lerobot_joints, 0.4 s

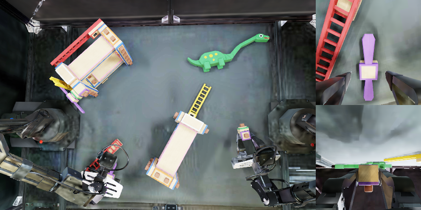R joints 52 11 46 -42 84 158, -35 -264 68, 86 17 -48, -19 98 1, 30. L joints -40 3 37 -1 50 -112, -204 242 32, 0 0 -100, -32 -95 0, 53. Camera -6 5 862, 10 6 -99, 0 -100 -6
{"right_j1.pos": 51.9, "right_j2.pos": 11.4, "right_j3.pos": 46.3, "right_j4.pos": -41.6, "right_j5.pos": 83.8, "right_j6.pos": 157.9, "right_grip.pos": 50, "left_j1.pos": -40.5, "left_j2.pos": 3.2, "left_j3.pos": 36.8, "left_j4.pos": -0.6, "left_j5.pos": 49.6, "left_j6.pos": -112.5, "left_grip.pos": 87}

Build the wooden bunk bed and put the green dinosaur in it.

{"right_j1.pos": 51.9, "right_j2.pos": 11.4, "right_j3.pos": 46.3, "right_j4.pos": -41.6, "right_j5.pos": 83.8, "right_j6.pos": 157.9, "right_grip.pos": 0, "left_j1.pos": -40.9, "left_j2.pos": 5.2, "left_j3.pos": 37.8, "left_j4.pos": -0.5, "left_j5.pos": 46.6, "left_j6.pos": -112.6, "left_grip.pos": 89}
